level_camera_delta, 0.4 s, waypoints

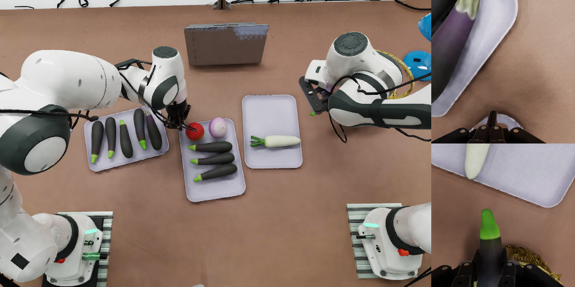R 379 875 438, 21 98 5, -36 3 93, 29. L -141 997 407, -1 97 -24, 58 20 79, 0. Camera 1025, 0 95 32, 100 0 0

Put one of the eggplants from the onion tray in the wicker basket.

R606503560488450492471 L500506500500500500501
